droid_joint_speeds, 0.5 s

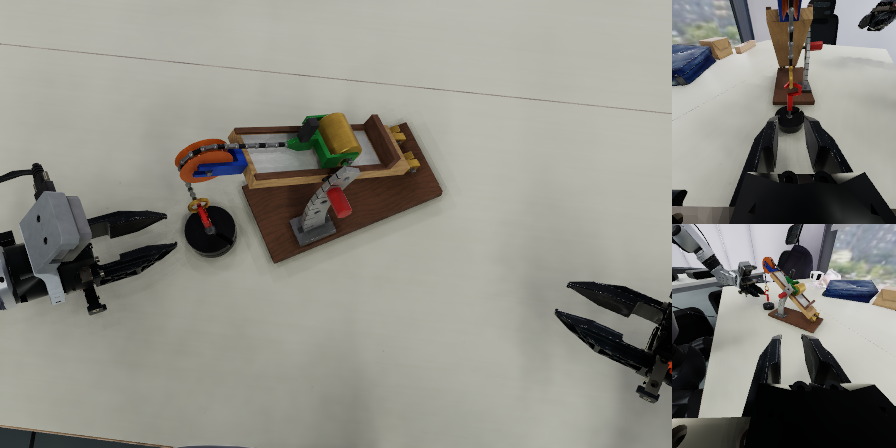R joints 3 -54 -11 9 45 -6 81, 227 -195 111, 38 91 -18, 92 -38 -1, 21. L joints -45 75 -100 20 -84 -56 -43, 265 165 53, 49 -83 -26, -86 -51 0, 25. Camera 59 -22 681, 35 4 -94, 12 -99 0

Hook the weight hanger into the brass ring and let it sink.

done
